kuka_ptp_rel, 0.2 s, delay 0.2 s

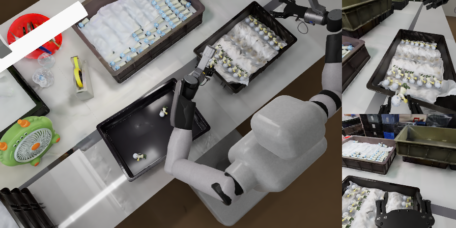R joints -10 42 49 -97 15 42 60, 440 -520 266, 88 22 -42, 24 -97 0, 70. L joints -36 14 48 -94 -17 53 -33, 449 -133 141, 26 -72 -64, -94 -34 1, 39. Camera 105 368 1387, 21 -16 -96, -62 -78 0

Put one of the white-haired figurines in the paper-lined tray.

R: PTP_REL {A1 0.11, A2 -0.06, A3 0.08, A4 0.05, A5 -0.23, A6 0.01, A7 0.18}
L: PTP_REL {A1 -1.47, A2 -4.23, A3 1.17, A4 4.83, A5 0.70, A6 -1.86, A7 0.84}
L: GRIP(0.0)
